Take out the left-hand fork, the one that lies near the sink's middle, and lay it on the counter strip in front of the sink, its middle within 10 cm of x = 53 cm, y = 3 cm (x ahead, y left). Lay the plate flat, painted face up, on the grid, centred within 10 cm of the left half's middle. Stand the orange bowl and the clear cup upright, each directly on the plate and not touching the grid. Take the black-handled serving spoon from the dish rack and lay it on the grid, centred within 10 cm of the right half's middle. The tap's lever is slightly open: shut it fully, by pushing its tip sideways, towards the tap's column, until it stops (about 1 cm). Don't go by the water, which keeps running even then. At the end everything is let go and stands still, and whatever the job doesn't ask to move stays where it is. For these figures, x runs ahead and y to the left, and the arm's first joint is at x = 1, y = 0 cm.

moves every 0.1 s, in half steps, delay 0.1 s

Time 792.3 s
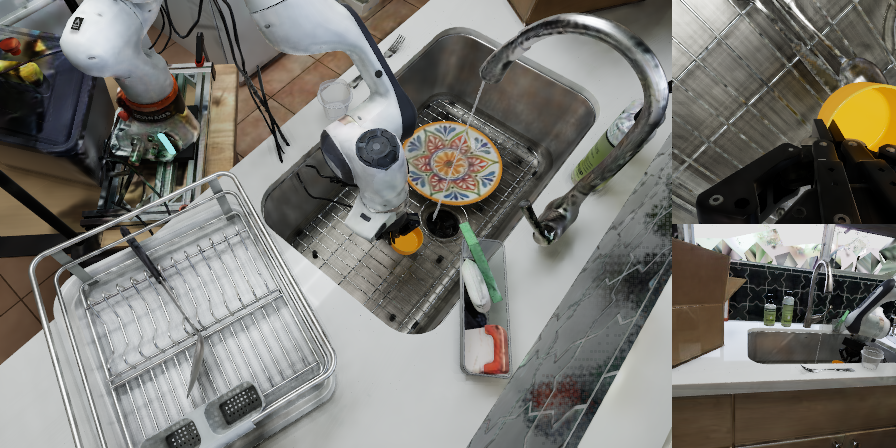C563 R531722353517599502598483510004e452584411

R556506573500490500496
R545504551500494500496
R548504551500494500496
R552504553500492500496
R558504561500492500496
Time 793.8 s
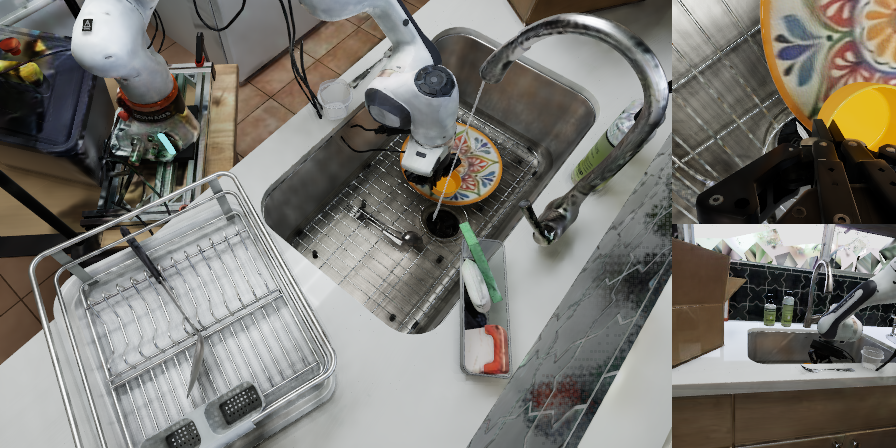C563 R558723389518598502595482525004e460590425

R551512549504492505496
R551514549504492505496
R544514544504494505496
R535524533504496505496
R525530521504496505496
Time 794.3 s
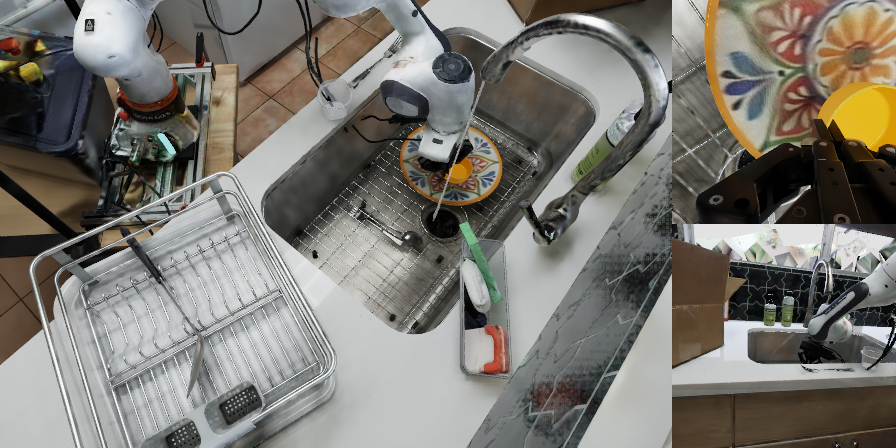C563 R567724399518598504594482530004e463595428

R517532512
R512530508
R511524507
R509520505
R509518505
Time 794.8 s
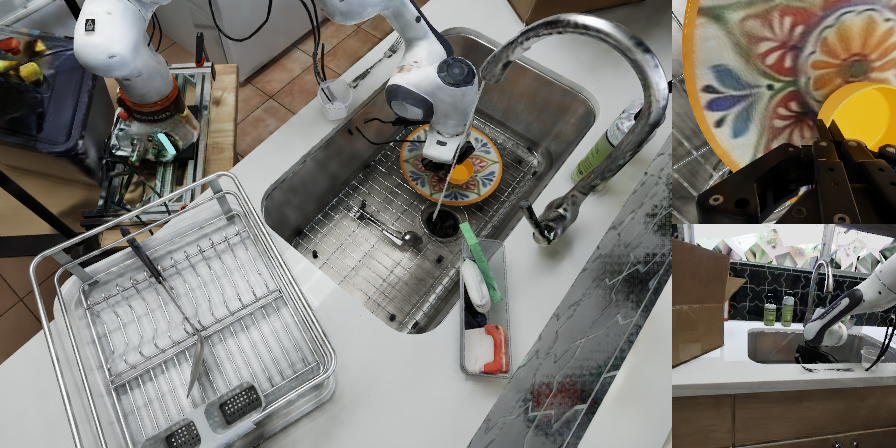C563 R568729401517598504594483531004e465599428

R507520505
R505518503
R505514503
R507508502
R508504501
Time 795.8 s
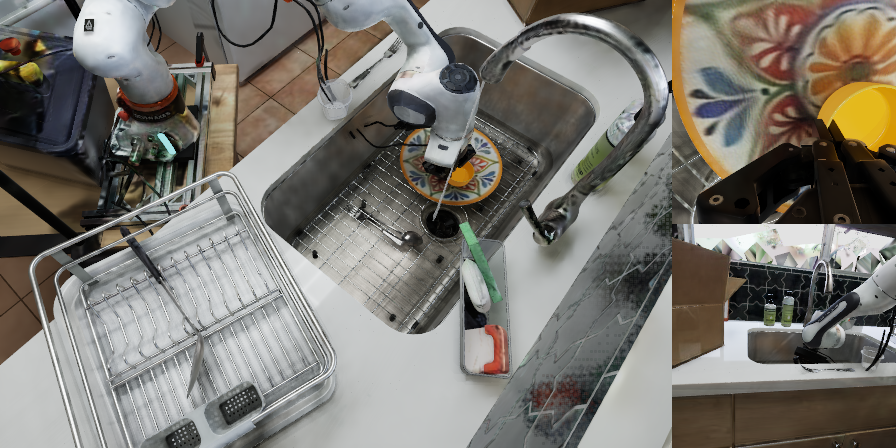C563 R570732401517598505594483530004e467602427

R497502503
R497502503
R497502503
R497502503
R497502503
R497502503
R497502503500500500527
R497502503500500500527
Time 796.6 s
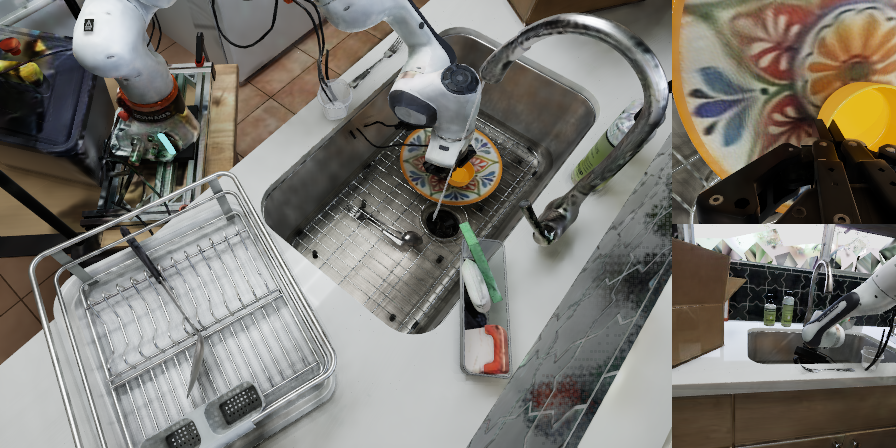C563 R570732401516599506594483530006e467602427

R497502503500500500525
R500496500499500498516
R504492499499500498507
R504490499
R504490499
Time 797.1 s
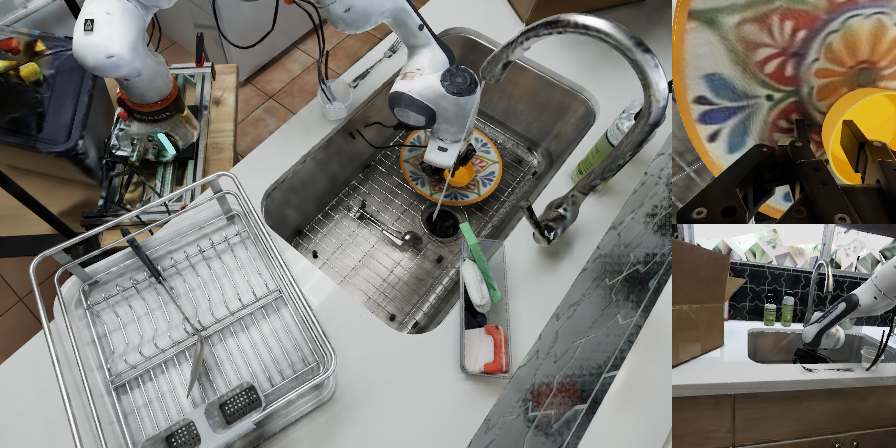C563 R569733402515599506594484531031e467603427

R503492497
R500492497
R499494496
R497494497
R499496498
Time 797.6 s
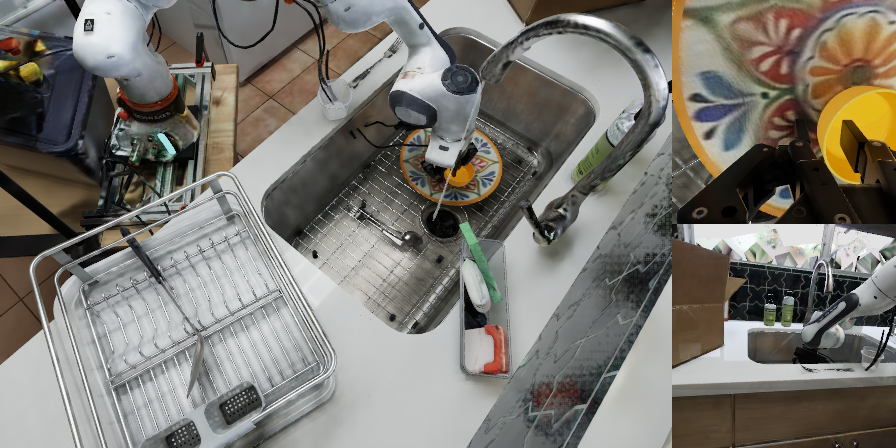C563 R570732401516599506594483531031e467602427

hold
hold
R496502501
R496502501
R494502499
R494502499
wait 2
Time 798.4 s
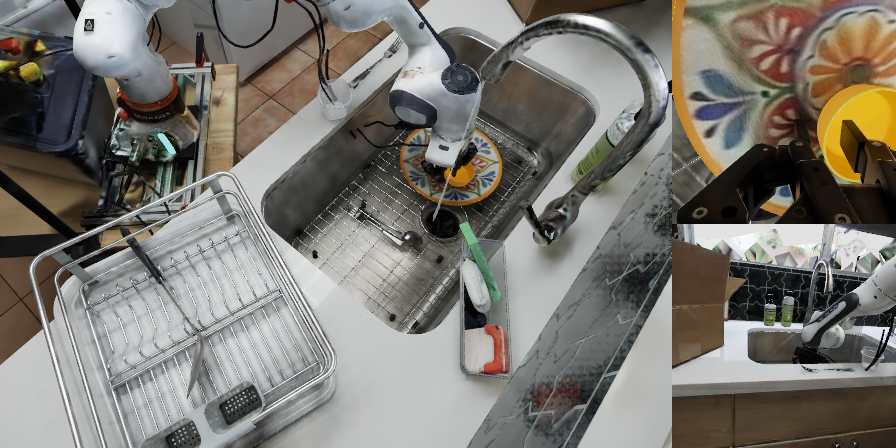C563 R569732401516599505594483531031e467602427

hold
hold
hold
hold
hold
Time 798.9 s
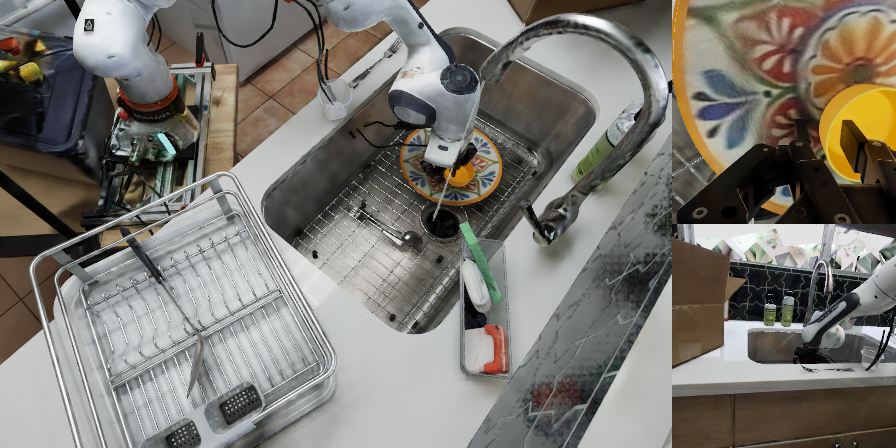C563 R569732401516599505594483530031e466601428

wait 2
R500486500
R497470500
R485438507500496500500
R470410514498492501500
R449390535498484504500
R428378554498476507500
R412372560498472510500
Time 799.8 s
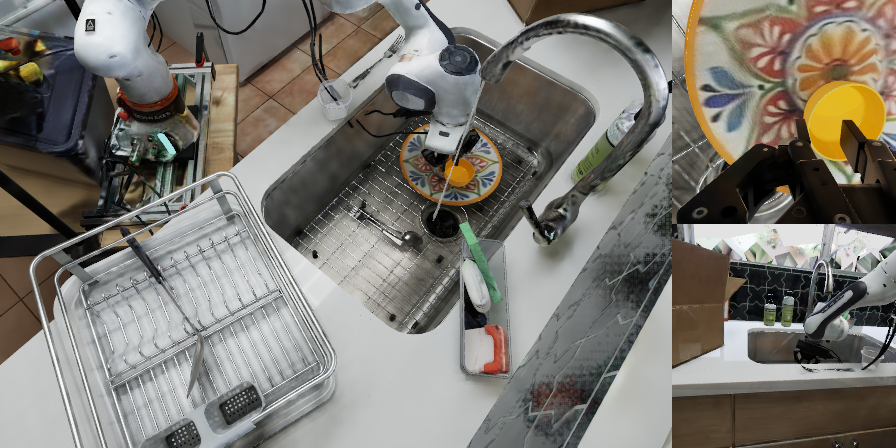C563 R567718405518598505592481535031e460591429

R401370556498470510500
R397366536498472510509
R396364519496474508509
R398362499496476508506
R399362488496478508500
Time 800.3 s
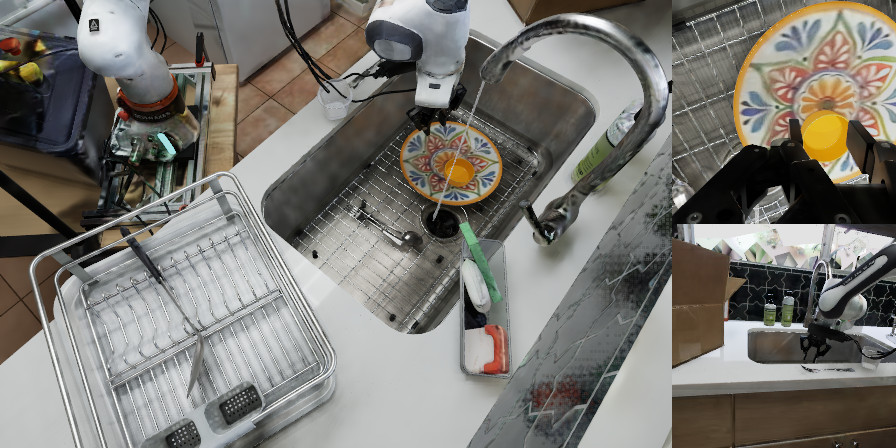C563 R553694413514599507585484549040e442573431

R398362481496480508500
R398364478495480507500
R390374477495480507500
R381384476495480504500
R383408478495482504500
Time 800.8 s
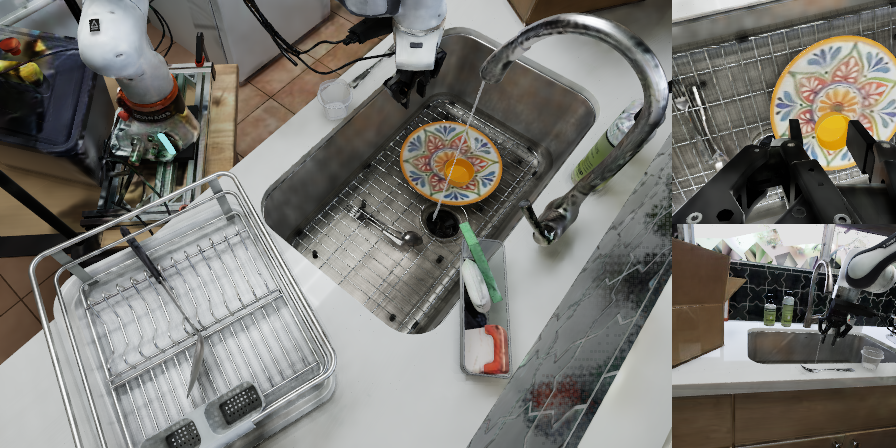C563 R538672411511599508580487558040e423562429

R387428477495484504500
R393444475495484504500
R423462476495488504500
R424470475494490502500
R419476471493490504500
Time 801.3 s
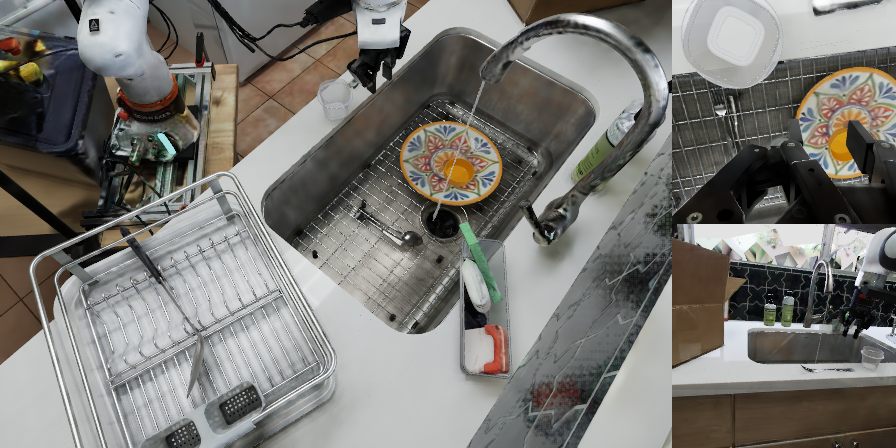C563 R518661410509599510574487566040e401557426

R409476469493488504500
R429478471494490502500
R432478471494492502500
R437480472493492501500
R442482471493494501500
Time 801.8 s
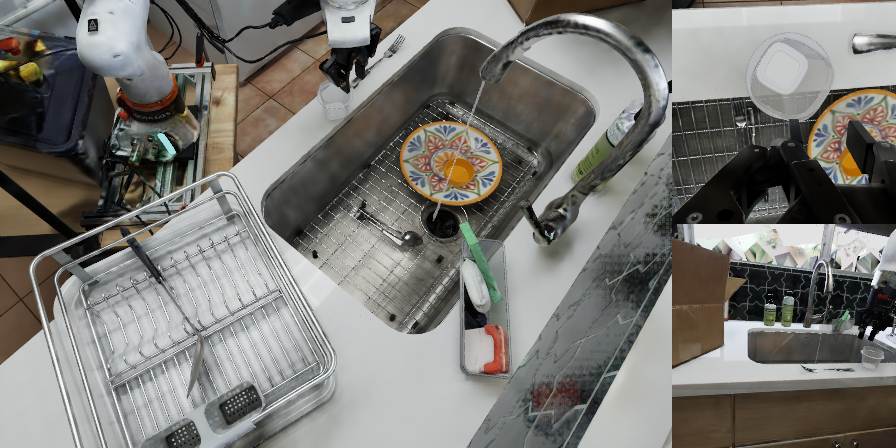C563 R505660409507599509570488571040e389557425

R447482471493494501500
R454482470493496501500
R463482471494496502500
R476482471494498502500
R482482468494498502500
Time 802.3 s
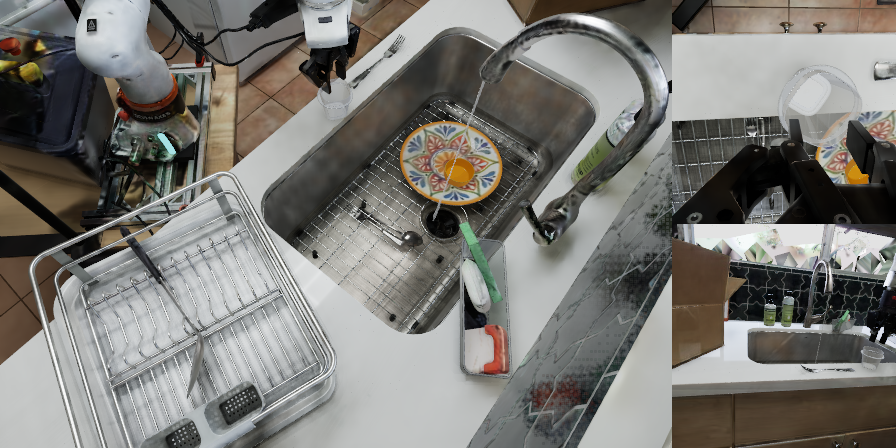C563 R497660409507599510567488573040e380558424

R484482469491500502500
R483484467491500502500
R480484467491500502500
R480482467493500501500
R486480467493500501500
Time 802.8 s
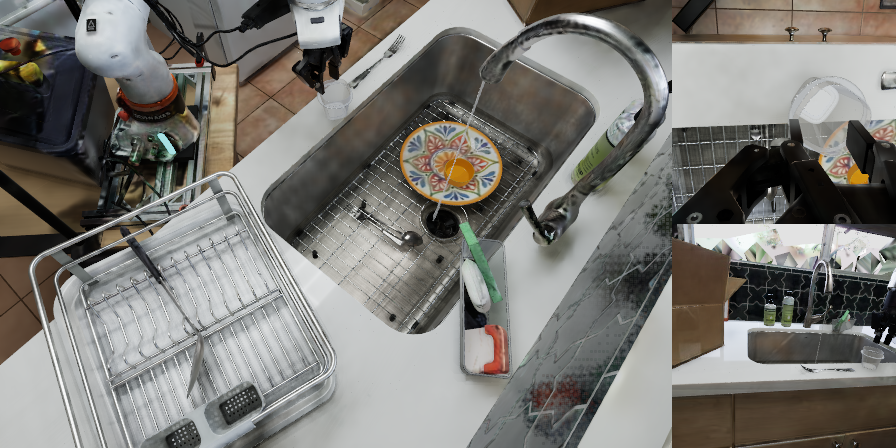C563 R494660409507599509566489574040e377559424

R492480468494500502500
R496480470494500502500
R500482469494500502500
R500484469493502501500
R500484469493502501500
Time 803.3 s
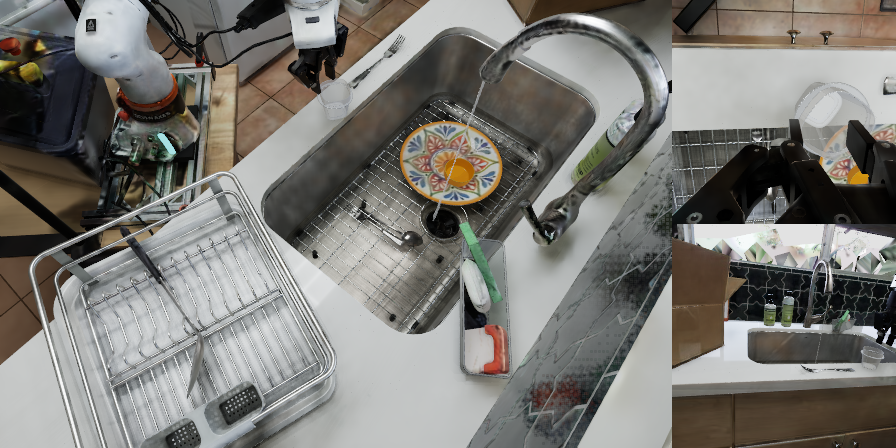C563 R493660408507599509566489574040e375559424

R503484472494502502500
R503484482
R507488489
R506494495
R504500499
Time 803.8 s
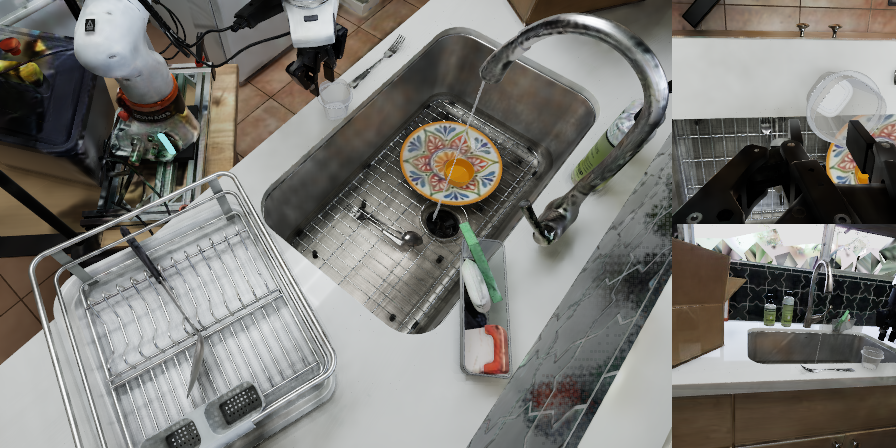C563 R492657405506600507566491574040e375559425

R503504500
R503506500
R504504502
R504504502
R504502502
hold
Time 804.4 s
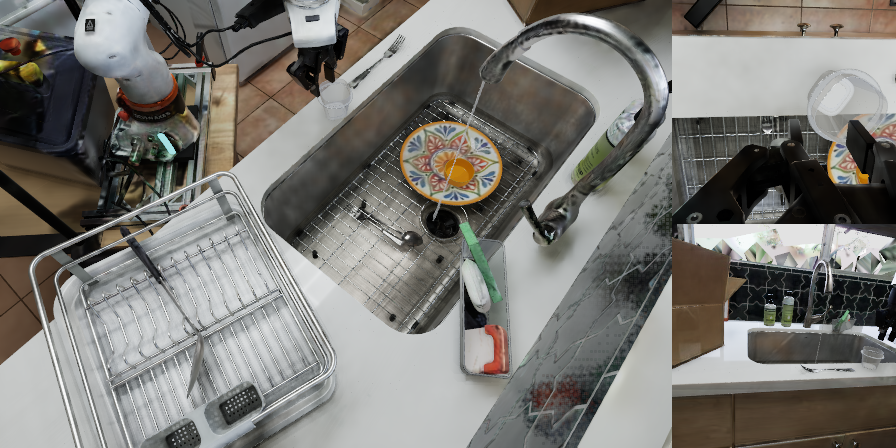C563 R492658405505600507566491574040e376559425

hold
hold
hold
hold
hold
hold
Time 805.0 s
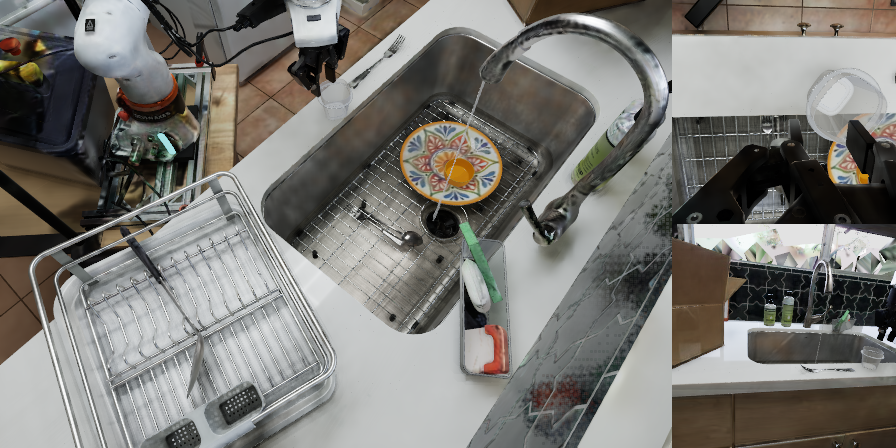C563 R493658405505600506566492574040e376559425

hold
R498512501
R496526501
R496542501
R496552501
R496548501
R497544500
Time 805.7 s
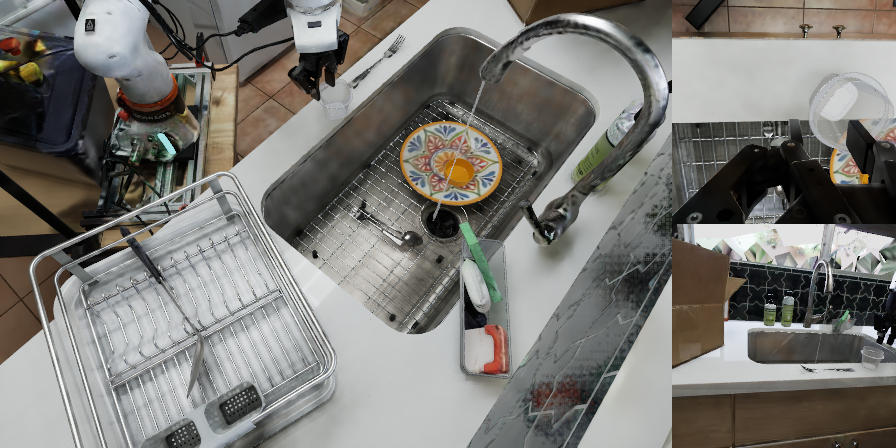C563 R492662405504600506567492574040e378559425

R497538500
R499534498
R499530498
R499528498
R500528500
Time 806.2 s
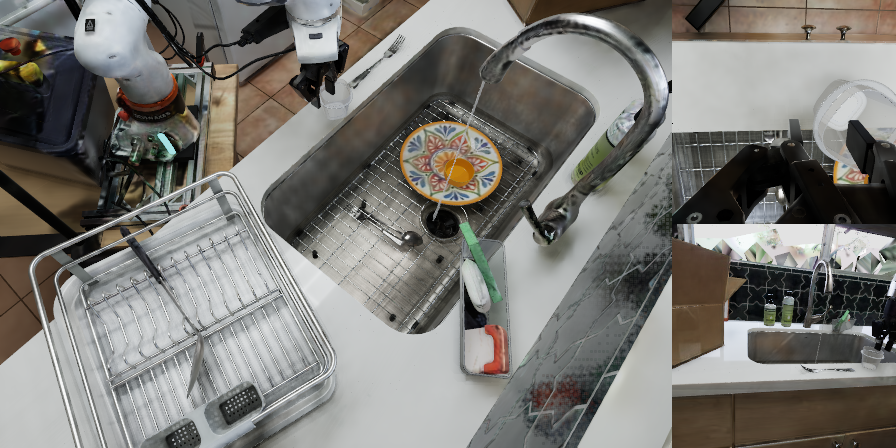C563 R492667406504600506567493574040e380558425

R500528500
R498526501
R497520500
R497514500
R497510500
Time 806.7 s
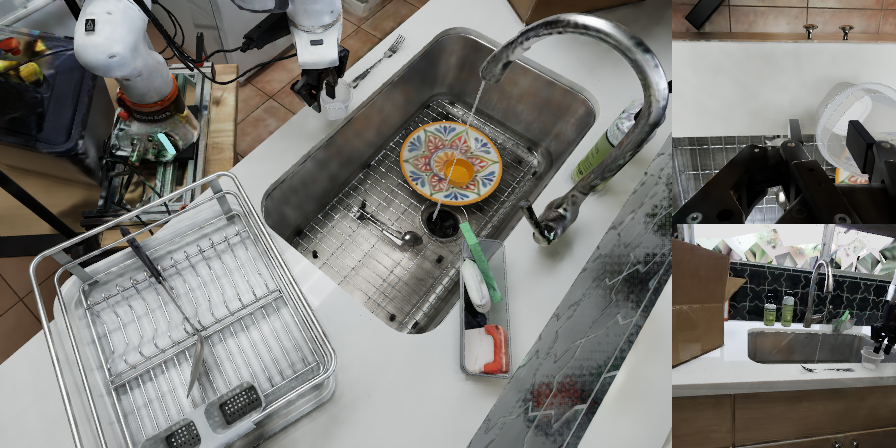C563 R492670406504600505567494574040e382558425

R497508500
R497508500502500496460
R498508501502500496460
R497504503503498497464
R498502504503498497473
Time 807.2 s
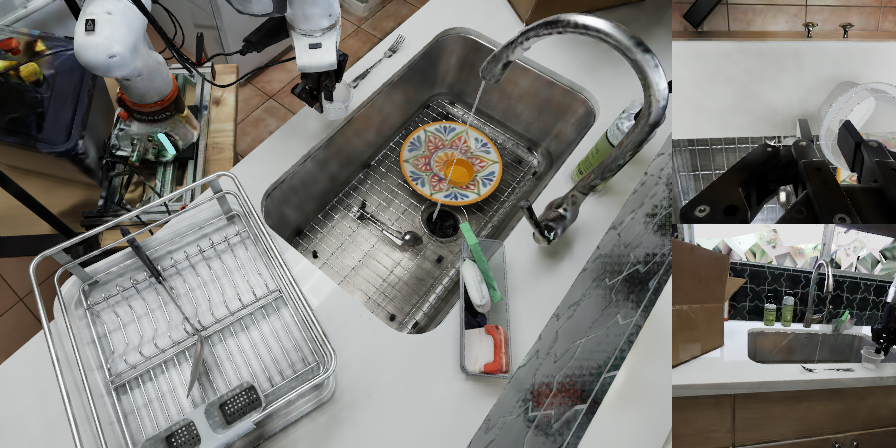C563 R492671405505600505567493574022e382558425

R498498504502498499482
R499496506502498499489
R499496506502498499489
R500496503502498499489
hold
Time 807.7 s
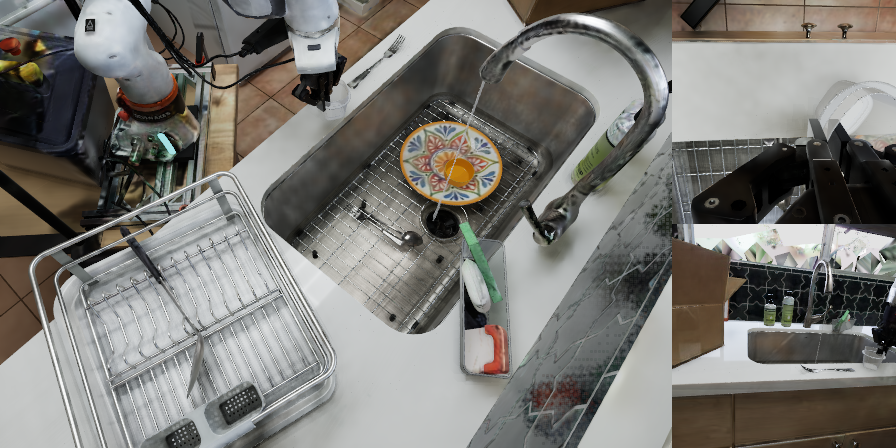C563 R492671405506600506567492574011e382558425

hold
hold
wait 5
R500492500
R500482500
R507460499
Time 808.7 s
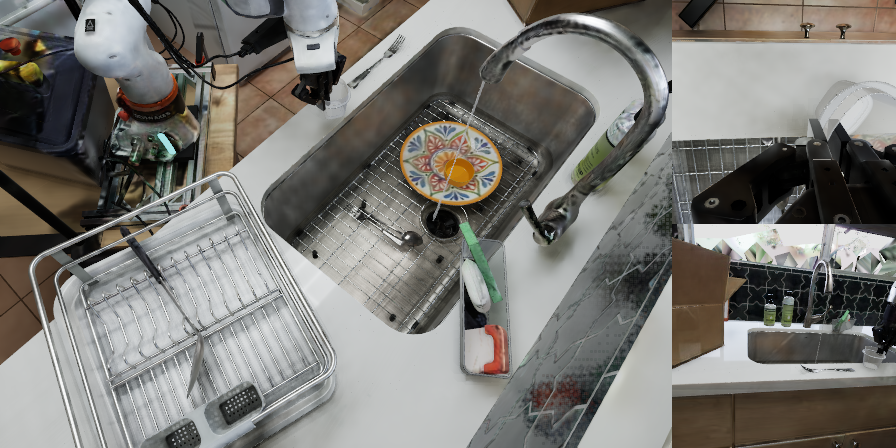C563 R492671405506600507566491574011e381558425

R512440498
R515438496
R516444494
R512462498
R507478499
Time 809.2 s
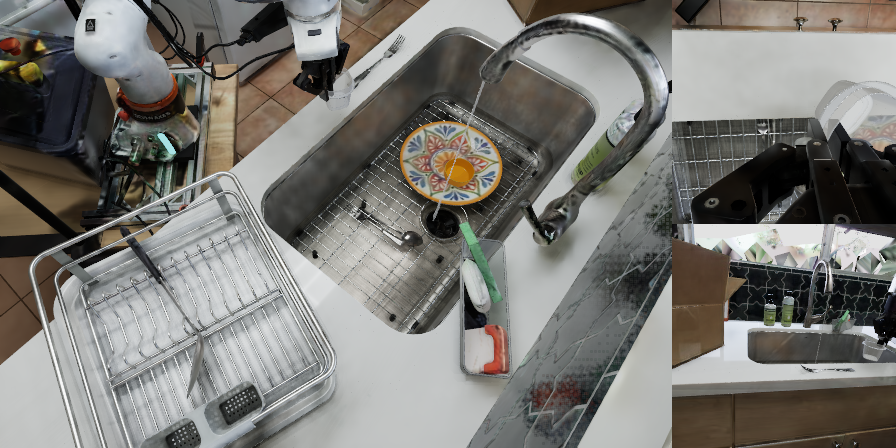C563 R494663405508599507566489574011e378559424

R503490500499500506490
R503494500499500506490
R502494499499500506490
R503494500
R504496499
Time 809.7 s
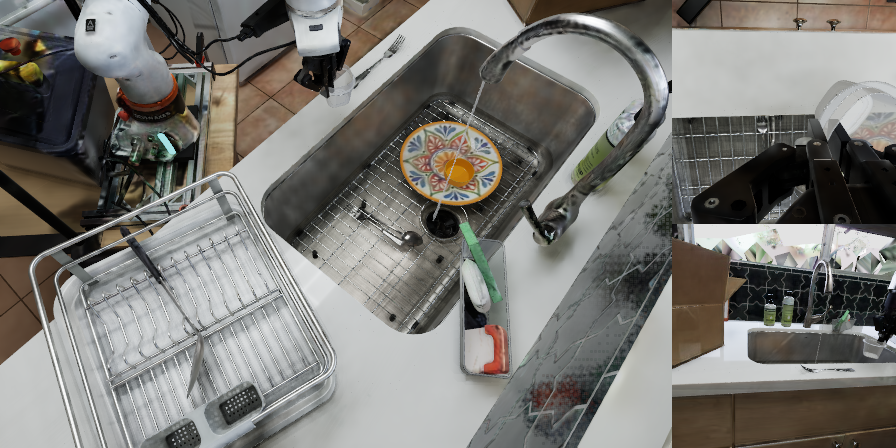C563 R494661405507599507566490574011e378559424

R504500499
R503504497
R502504496
R500502497
hold
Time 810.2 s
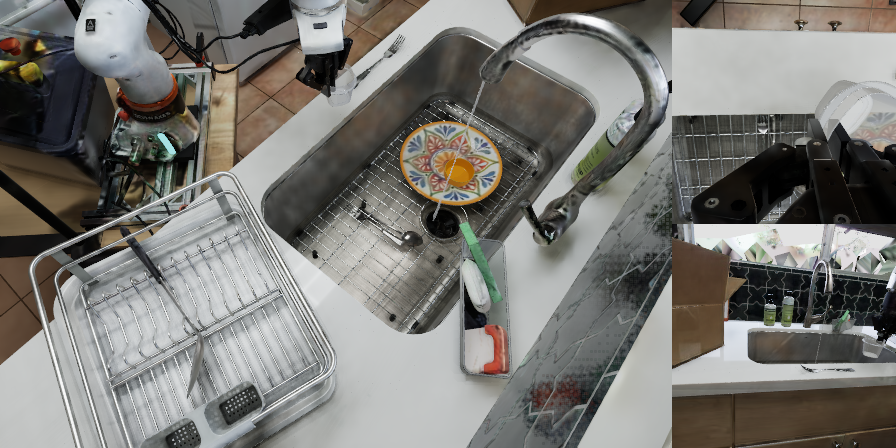C563 R495661405506600507566491575011e380558425

hold
hold
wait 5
R514504501
R530508501
R557516500
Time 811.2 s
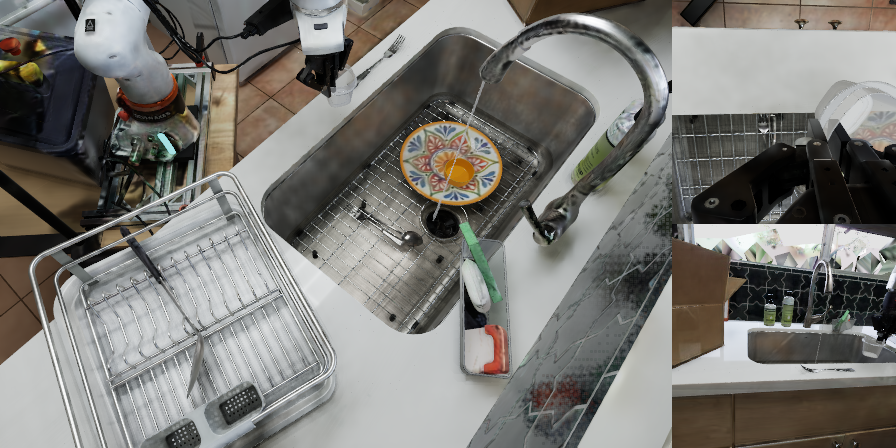C563 R496661405506600507566491574011e382558425

R584526498
R602534498
R612540498
R617542497
R620542494
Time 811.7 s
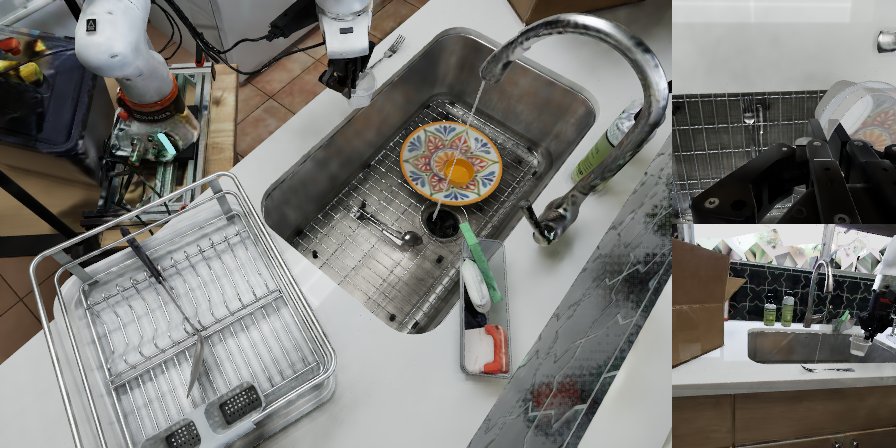C563 R507663406506600508568490573011e393557425

R596534493
R596534493
R597536495
R604538497496496498490
R588534497496496498490
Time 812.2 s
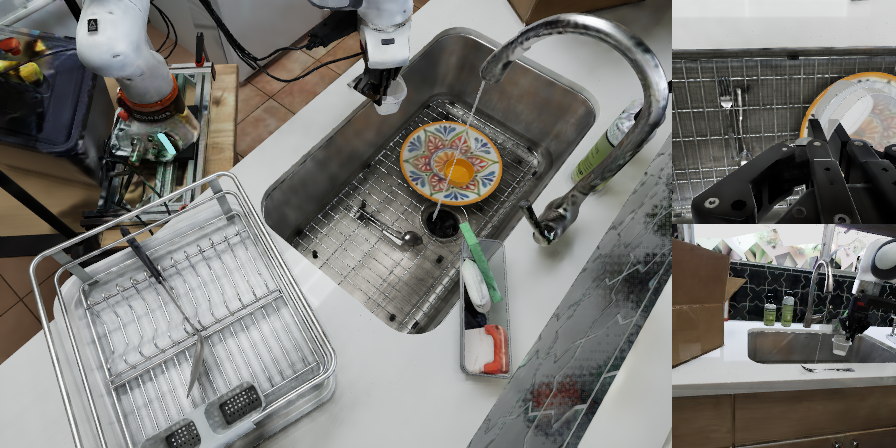C563 R524669406505600508568491573011e412559427

R588544500496494498490
R589552504496494498490
R596558506497494497490
R579550504497494497490
R579558507496494498490
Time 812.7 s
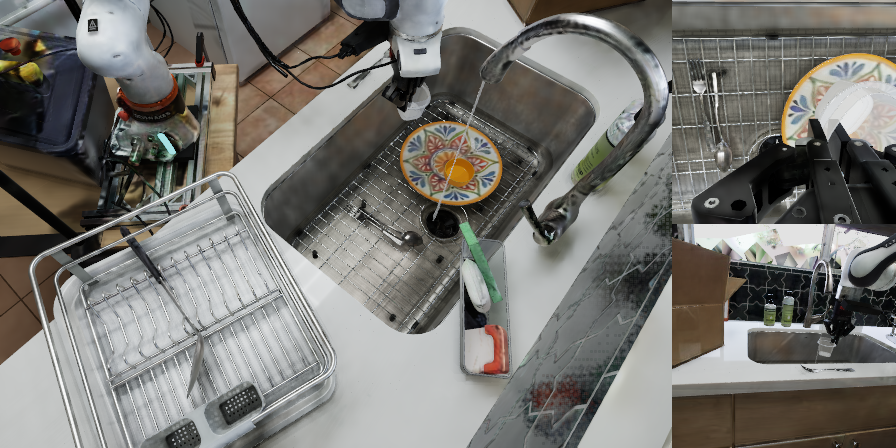C563 R537676408505600508568491573011e426564428

R577564509496496498490
R581572513497496497490
R569562511497496497490
R566568513496496498490
R564572514496494498490
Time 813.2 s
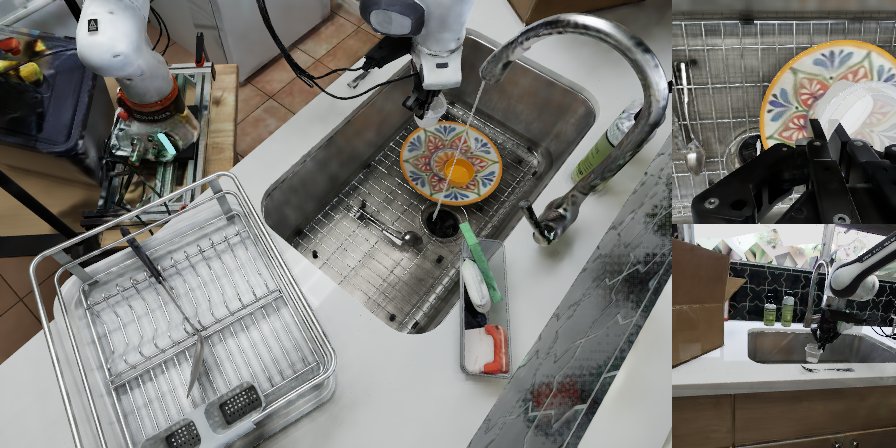C563 R547686411504600508568491573011e439570430

R568580519496496495490
R557568515496496495490
R557572515496496495490
R555576516
R559580518
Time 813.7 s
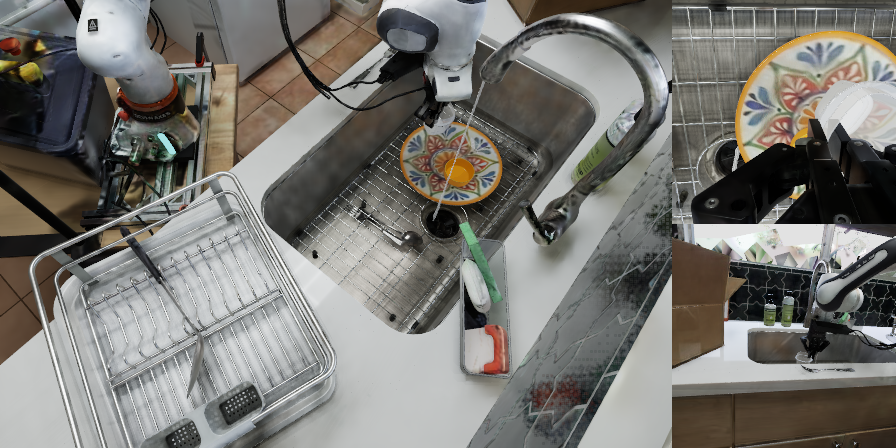C563 R555697415504600508567491573011e448577431

R555590516
R549592512
R538574505
R530566501
R524556498
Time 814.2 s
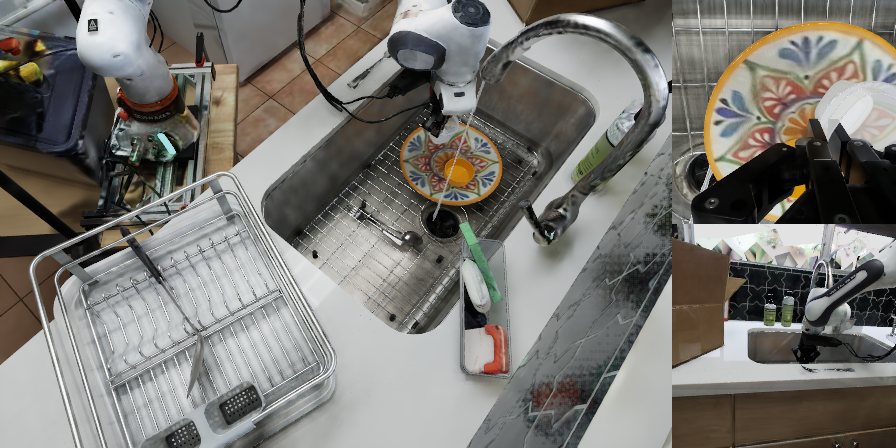C563 R561711418504600508567491574011e456586432

R520544496
R517540496
R515536496
R513534497
R513530497
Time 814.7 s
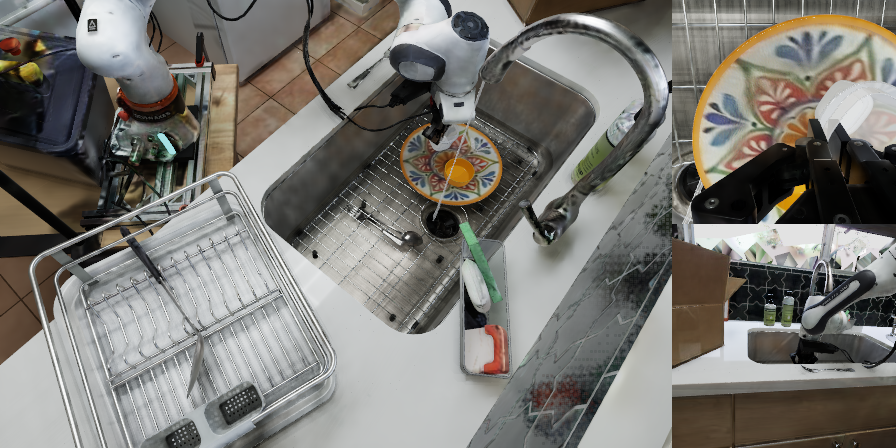C563 R562718418504600508567491573011e460590432

R510530497
R510530497
R510530497
R510528497
R510522497
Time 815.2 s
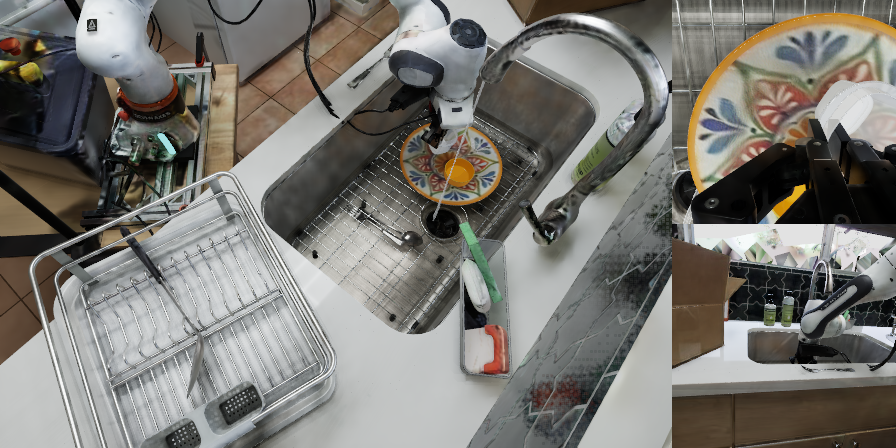C563 R562721418504600508568491573011e461592432

R510516497
R510512497
R510510497
R507510496
R505508496
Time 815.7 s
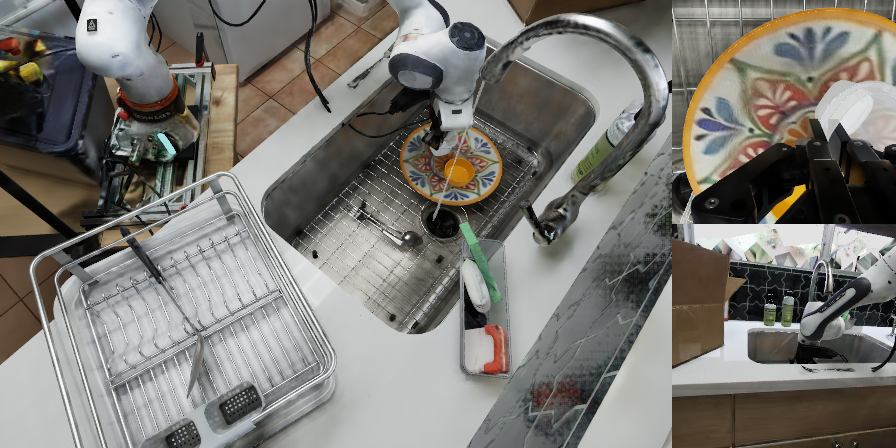C563 R563723418506600507567491573011e462593432

R502504499
hold
hold
hold
hold
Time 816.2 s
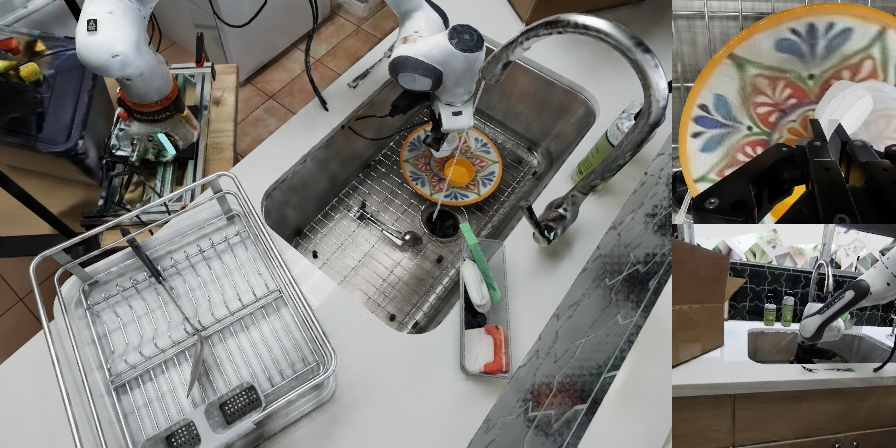C563 R564724418506600507566491574011e462594432

hold
R497498500498500501524
R497500500498500501524
R497498500498500501524
R497500500498500501515
R497500500498500501507
